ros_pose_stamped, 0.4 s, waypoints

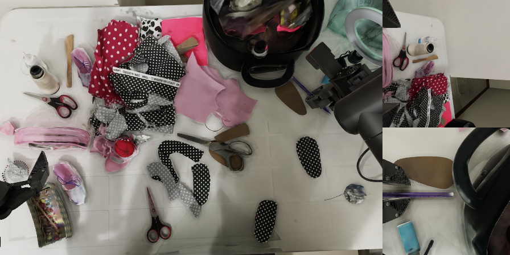R 458 -368 17, 18 12 -98, 60 -80 1, 21. L 378 331 254, 80 -21 -56, -27 -96 -3, 108. Camera 224 0 1029, 18 -2 -98, -12 -99 0
right_pose: {position: {x: 0.4583, y: -0.3677, z: 0.0175}, orientation: {x: -0.944, y: -0.313, z: -0.103, w: 0.030}}
right_gripper: {position: 0.0211}
left_pose: {position: {x: 0.3780, y: 0.3308, z: 0.2544}, orientation: {x: 0.873, y: -0.127, z: 0.467, w: 0.053}}
left_gripper: {position: 0.1080}

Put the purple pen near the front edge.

right_pose: {position: {x: 0.4573, y: -0.3677, z: 0.0091}, orientation: {x: -0.944, y: -0.313, z: -0.101, w: 0.030}}
right_gripper: {position: 0.0205}
